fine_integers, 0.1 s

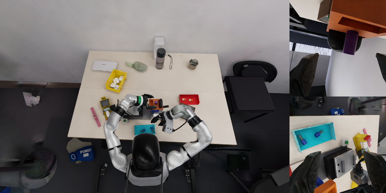R 205 -59 230, -19 65 -74, 14 76 64, 56. L 356 -61 185, 6 -87 -49, 97 17 -18, 76. Camera 2 0 1058, 41 0 -91, -4 -100 -2
20490,-5926,22956,-1012,-27313,-10146,5573,35645,-6128,18530,13642,18031,-9987,7631

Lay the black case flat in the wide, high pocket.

20489,-5925,22955,-1013,-27313,-10141,5640,35862,-6767,18719,14955,17815,-8751,7702
